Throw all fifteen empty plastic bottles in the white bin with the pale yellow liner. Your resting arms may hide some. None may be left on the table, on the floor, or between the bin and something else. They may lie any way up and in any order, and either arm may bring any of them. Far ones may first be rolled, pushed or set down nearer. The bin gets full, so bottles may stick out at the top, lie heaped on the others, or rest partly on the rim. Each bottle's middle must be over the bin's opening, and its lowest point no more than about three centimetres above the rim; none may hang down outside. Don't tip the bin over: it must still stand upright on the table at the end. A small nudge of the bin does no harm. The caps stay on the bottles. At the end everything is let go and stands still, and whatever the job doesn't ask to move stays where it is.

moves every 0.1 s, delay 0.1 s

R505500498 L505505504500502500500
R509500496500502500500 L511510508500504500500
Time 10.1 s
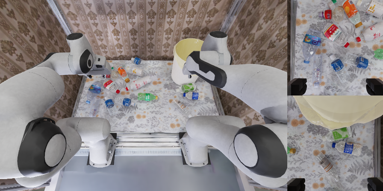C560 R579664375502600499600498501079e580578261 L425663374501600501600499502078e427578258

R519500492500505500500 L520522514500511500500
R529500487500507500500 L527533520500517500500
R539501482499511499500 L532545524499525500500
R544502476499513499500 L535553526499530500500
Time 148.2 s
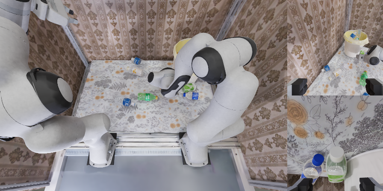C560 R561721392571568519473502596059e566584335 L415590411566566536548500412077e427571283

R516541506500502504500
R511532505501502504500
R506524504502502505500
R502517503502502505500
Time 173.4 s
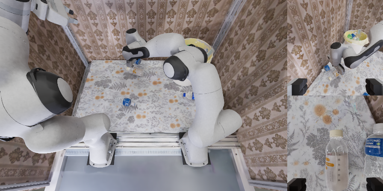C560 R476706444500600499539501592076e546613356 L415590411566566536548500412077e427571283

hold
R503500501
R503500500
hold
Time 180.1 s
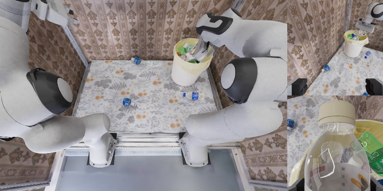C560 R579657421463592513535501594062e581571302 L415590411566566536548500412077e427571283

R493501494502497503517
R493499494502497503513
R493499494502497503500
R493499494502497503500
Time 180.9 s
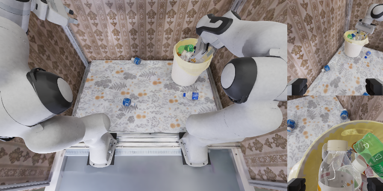C560 R578658420460591513532500595078e581571302 L415590411566566536548500412077e427571283

R498498496
R500498497
hold
hold
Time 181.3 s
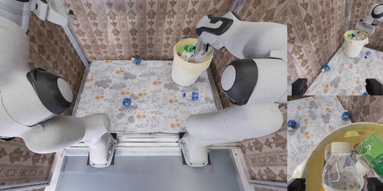C560 R577657419460591514532500595078e581571301 L415590411566566536548500412077e427571283

hold
R501501501
hold
hold
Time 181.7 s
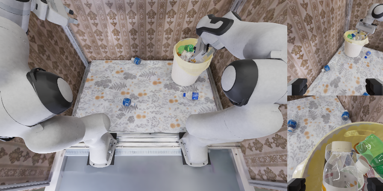C560 R578657419460591514532500595078e581571300 L415590411566566536548500412077e427571283

hold
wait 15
R501489500
R501480498
R487467491
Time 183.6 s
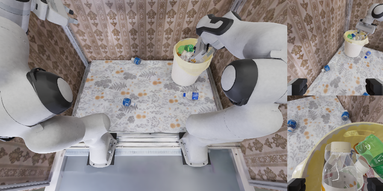C560 R578657420460591514532499595078e580571300 L415590411566566536548500412077e427571283

R472457483498500499500
R447459472498501498500
R428466465498501496500
R415483459497501495500
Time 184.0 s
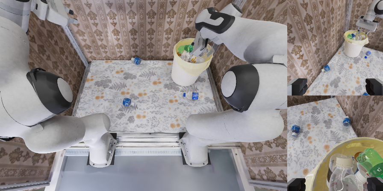C560 R569647418459590514531499595078e579571295 L415590411566566536548500412077e427571283

R411499454497501494500
R415514453497502494500
R420524455498503493500
R425532456499504494500
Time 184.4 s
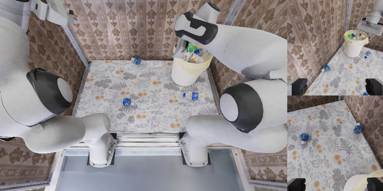C560 R541644407462592510528501596078e575572286 L415590411566566536548500412077e427571283

R427537458499504494500
R430543458500504495500
R432547459500503495500
R434553460500503495500
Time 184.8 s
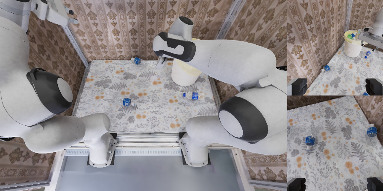C560 R517655395467594509528501596078e572572284 L415590411566566536548500412077e427571283

R435557462499503495500
R437561464499503496500
R439563465499503496500
R441566466499502496500
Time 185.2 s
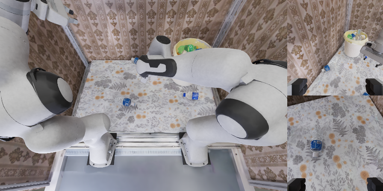C560 R497671383471595508528501596078e569572290 L415590411566566536548500412077e427571283

R441568466499502496500
R445565469499502498500
R449562472
R456554477
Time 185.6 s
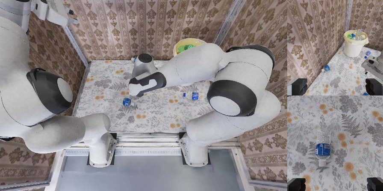C560 R480689372476597508529499596078e564574306 L415590411566566536548500412077e427571283

R461547481
R470537487
R476529490
R483520493
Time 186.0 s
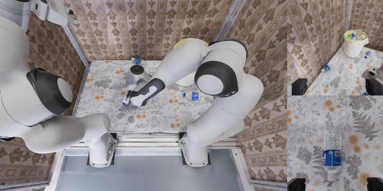C560 R470702366475597507529501596078e559579321 L415590411566566536548500412077e427571283

R487513495
R492508497
R495504498
R497503498
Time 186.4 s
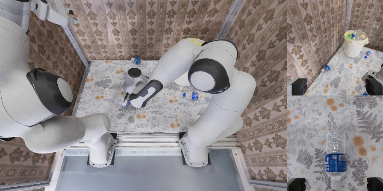C560 R467705365475597506530502595078e556581325 L415590411566566536548500412077e427571283

R498502498
R498502498
R498502498
R498502498
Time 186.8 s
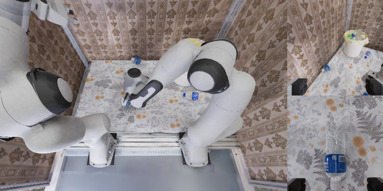C560 R467705365475597507530501595078e556581325 L415590411566566536548500412077e427571283

R499502498
hold
hold
hold
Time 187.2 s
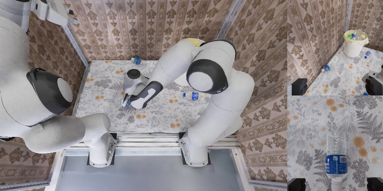C560 R466706364475597507530501595078e555582325 L415590411566566536548500412077e427571283

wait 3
R499509500
R498518500
R496533500
R494545501
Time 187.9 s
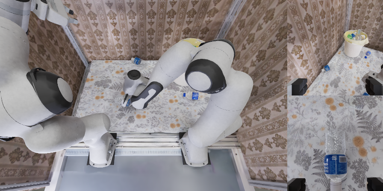C560 R467708365475596508530500595078e553583326 L415590411566566536548500412077e427571283

R491552502
R488556503
R487550505
R487543506
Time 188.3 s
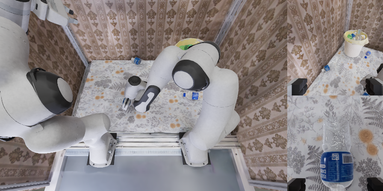C560 R466722364475597508530500595078e545590332 L415590411566566536548500412077e427571283

R488531506
R489522506
R491513506
R492507505
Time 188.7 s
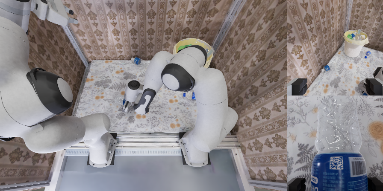C560 R464733364476597507530501595078e538597336 L415590411566566536548500412077e427571283

R494502505
R495500504
R496499504501501500495
R496499504501501500495
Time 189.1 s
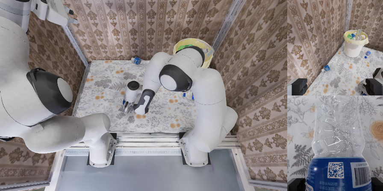C560 R464734365476597507530501595075e536598336 L415590411566566536548500412077e427571283

R496499503501501500491
R497499502500501500491
R498499501500500500491
R500500501500500500491
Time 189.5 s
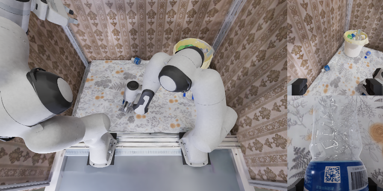C560 R463734365475597508531500595063e536598336 L415590411566566536548500412077e427571283

R500500501500500500495
R500500500500500500495
R501500500500500500495
R501500500500500500506
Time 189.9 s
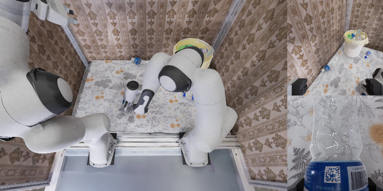C560 R463734365475597508531500595062e537598336 L415590411566566536548500412077e427571283

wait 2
R504489501500499499500
R507478501500499498500
R517459505500497496500
R527443509501494494500
R543427514501491491500
R556418518502489489500
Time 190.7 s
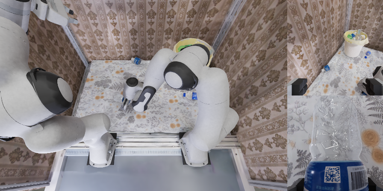C560 R464726368477597507529500596062e543593335 L415590411566566536548500412077e427571283

R566416518502487486500
R571417517502486485500
R572422515502484484500
R572425513502483483500
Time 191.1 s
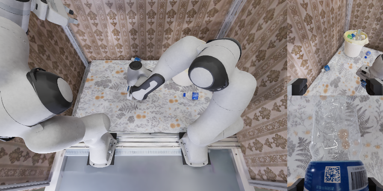C560 R478702378486599507519495598062e559581325 L415590411566566536548500412077e427571283

R571428514502483483500
R570430514502483483500
R569432516501482483500
R568433518500482483500
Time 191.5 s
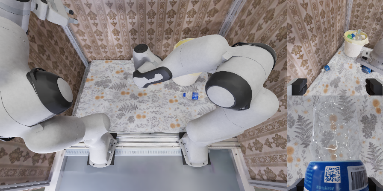C560 R499679388503599511501489599062e567573305 L415590411566566536548500412077e427571283

R566434521500482483500
R566436523500482482500
R566438525500481482500
R566439525499481482500
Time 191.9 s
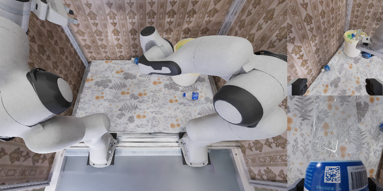C560 R515661396516598515485487598062e570572295 L415590411566566536548500412077e427571283

R566441526499482482500
R566442527499482483500
R567444528499483483500
R567446529498483483500
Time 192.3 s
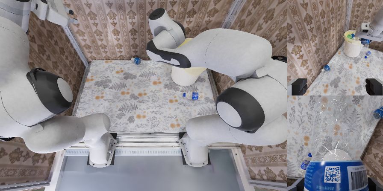C560 R535644407529593522468488594062e572572291 L415590411566566536548500412077e427571283

R569450531498484484500
R570453532497484485500
R572461534497486486500
R574467537497487487500
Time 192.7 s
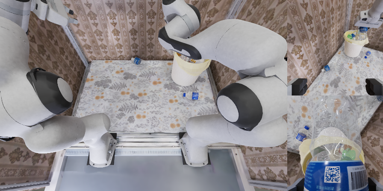C560 R556628419539587529453491588062e574571291 L415590411566566536548500412077e427571283

R574482542497488489500
R574495547497488491500
R570519547497491494500
R566537547497493496500
